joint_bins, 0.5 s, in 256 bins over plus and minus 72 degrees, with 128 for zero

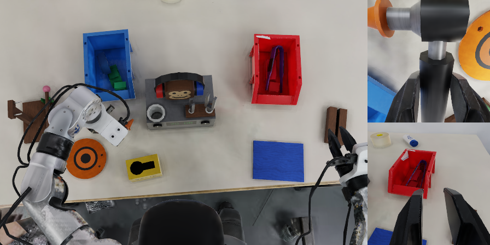R joints 22 -55 -52 -18 64 32 28, 258 -328 181, 95 16 -26, 17 -99 -2, 20. L joints -78 60 -61 29 10 -23 -84, 317 202 54, 0 2 -100, -77 63 1, 28. Camera 89 -1 922, 26 0 -97, -2 -100 0

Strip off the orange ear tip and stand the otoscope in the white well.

128 128 128 128 128 128 128 61 127 128 128 129 128 127 127 44
